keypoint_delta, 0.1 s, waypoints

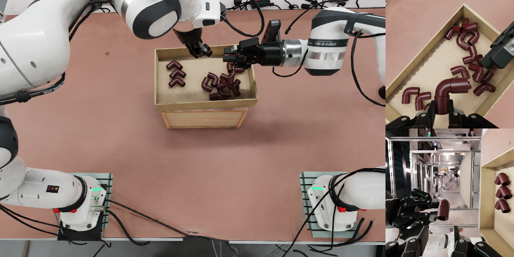R 98 648 471, -100 0 -1, 0 100 -1, 40. L -8 642 478, 12 98 13, 71 0 -71, 22. Camera 1047, -2 95 32, 100 2 0

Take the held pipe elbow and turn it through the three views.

R492497510500495500499504500 L499496499481501514512501484
